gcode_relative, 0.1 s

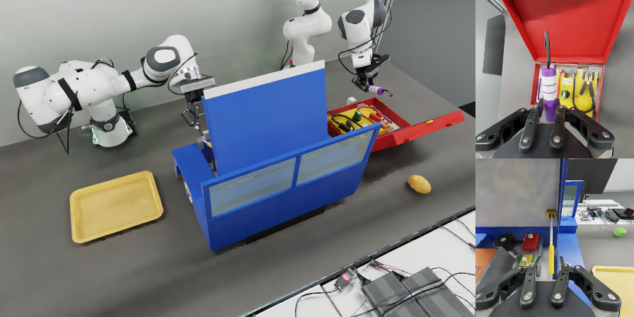R 475 -192 306, 75 1 -66, 1 -100 0, 42. L 429 584 249, 13 39 -91, 15 -92 -37, 30. Camera 1335 -459 1077, -64 29 -71, 41 91 0

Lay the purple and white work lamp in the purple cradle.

T1 G91 G1 X0.0 Y0.0 Z0.0 A0.0 B0.0 C0.0 S42.2
T2 G91 G1 X-1.0 Y7.6 Z-4.8 A-0.6 B0.8 C0.1 S0.3
